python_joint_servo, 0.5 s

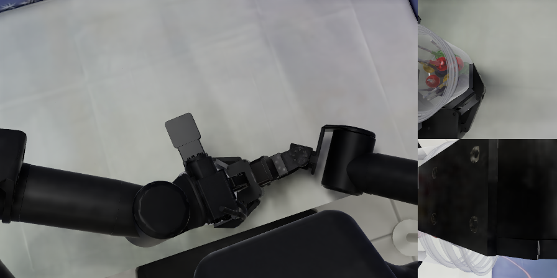R joints -12 -34 65 -79 -17 -28 38, 203 44 32, -9 97 -21, 100 10 0, 99. L joints -81 28 -124 -135 152 -30 71, 204 27 100, 0 0 -100, 8 -100 0, 103. Camera 145 46 1106, 16 -5 -99, -31 -95 0
right.servo_j([-0.204, -0.600, 1.138, -1.387, -0.297, -0.488, 0.662])
right.gripper.move(0.099)
left.servo_j([-1.415, 0.484, -2.161, -2.354, 2.651, -0.528, 1.234])
left.gripper.move(0.103)

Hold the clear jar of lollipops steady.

right.gripper.move(0.080)
left.servo_j([-1.400, 0.476, -2.180, -2.326, 2.638, -0.524, 1.214])
left.gripper.move(0.088)
